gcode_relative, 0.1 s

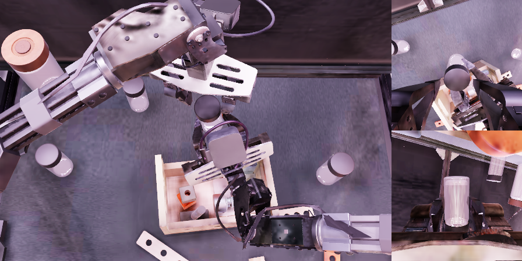R 256 -19 149, 93 30 -21, -34 93 -15, 36. L 253 -11 210, 8 -13 -99, -32 -94 9, 52. Camera -6 5 752, 36 0 -93, 0 -100 0

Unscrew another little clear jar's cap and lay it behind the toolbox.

T1 G91 G1 X0.0 Y0.0 Z0.0 A0.0 B0.0 C0.0 S0.0
T2 G91 G1 X0.2 Y-0.5 Z-1.4 A0.0 B0.0 C0.0 S52.7
